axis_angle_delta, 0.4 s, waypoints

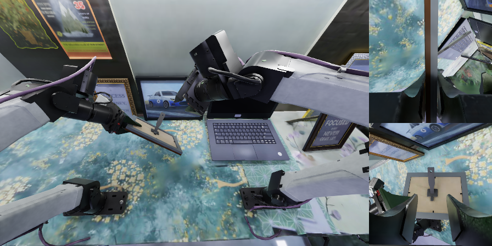R 251 4 258, 64 41 -65, -18 -74 -65, 47. L 212 171 185, 37 -51 -78, 56 -54 63, 14. Camera -72 11 555, 63 -3 -78, -3 -100 1

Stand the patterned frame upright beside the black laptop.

right position: -1.6 -8.9 -4.7; rotation: -0.88 0.46 0.09 16.3; gripper: 4.8
left position: -0.2 -1.4 1.9; rotation: -0.50 0.82 0.28 15.5; gripper: 0.0
